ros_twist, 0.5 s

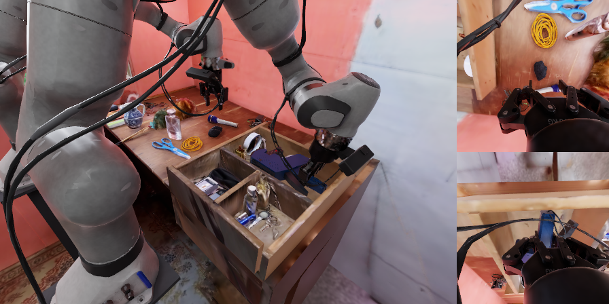R 516 -496 63, 2 20 -98, -99 14 1, 34. L 608 1 142, 1 0 -100, -7 100 0, 70. Camera -49 -660 538, 62 54 -57, 66 -75 1

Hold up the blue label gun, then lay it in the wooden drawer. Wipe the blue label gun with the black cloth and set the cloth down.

right_twist: {linear: {x: 0.000, y: -0.001, z: -0.045}, angular: {x: 0.00, y: 0.00, z: 0.00}}
right_gripper: {position: 0.000}
left_twist: {linear: {x: -0.010, y: 0.014, z: 0.105}, angular: {x: -0.01, y: 0.00, z: 0.00}}
left_gripper: {position: 0.078}
